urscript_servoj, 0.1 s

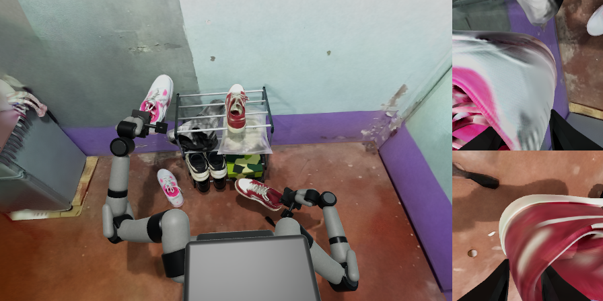R joints 36 55 34 -128 -34 -61 -67, 297 -263 284, 19 35 -92, 46 79 39, 24. L joints -20 50 20 -123 -33 -1 -96, 541 327 639, 57 0 -82, -80 24 -55, 32. Camera -129 15 1448, 54 -1 -84, -6 -100 -2
servoj([0.6243, 0.9520, 0.5936, -2.2378, -0.6012, -1.0606, -1.1768]) # right
rq_move(186) # right
servoj([-0.3469, 0.8650, 0.3473, -2.1471, -0.5682, -0.0143, -1.6837]) # left
rq_move(164) # left

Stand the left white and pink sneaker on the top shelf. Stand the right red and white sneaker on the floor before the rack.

servoj([0.5917, 0.9125, 0.4878, -2.2431, -0.7212, -1.0238, -1.1700]) # right
rq_move(204) # right
servoj([-0.4748, 0.9289, 0.2220, -2.1472, -0.5465, 0.1141, -1.7267]) # left
rq_move(181) # left
